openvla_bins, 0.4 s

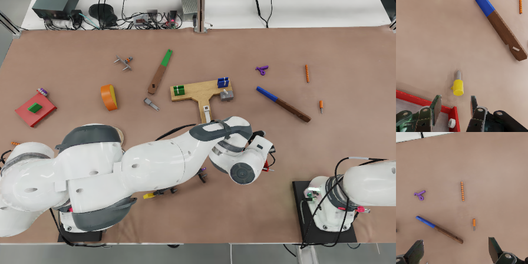R 572 -437 609, 7 30 95, 99 11 -10, 85. L 285 74 880, 44 -14 89, 84 -28 -46, 42. Camera 934, -1 -35 -94

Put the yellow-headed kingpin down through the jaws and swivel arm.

128 128 128 128 128 128 255 136 126 145 126 136 113 128
